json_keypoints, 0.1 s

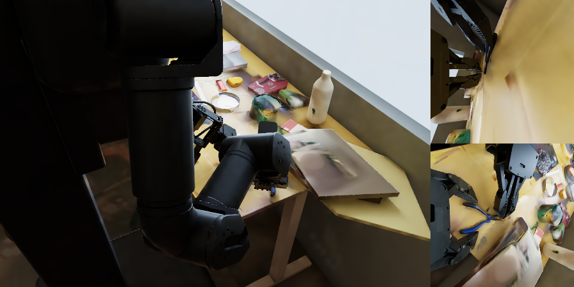R 304 -84 -1, 29 42 -86, 82 -57 -1, 84. L 350 -22 23, 69 -49 -54, 45 87 -20, 5. Camera -119 -624 783, 33 66 -68, 89 -45 0
{"right": {"points": [269.8, -133.6, 102.8, 261.7, -53.9, -0.4, 346.5, -113.5, -1.1]}, "left": {"points": [267.3, 36.5, 87.1, 355.8, -11.0, 20.2, 344.5, -32.6, 25.3]}}

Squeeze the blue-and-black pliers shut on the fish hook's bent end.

{"right": {"points": [268.9, -137.4, 107.7, 266.2, -61.5, 4.4, 340.3, -113.6, 3.9]}, "left": {"points": [267.2, 36.6, 87.0, 354.6, -13.2, 20.7, 345.5, -30.5, 24.8]}}
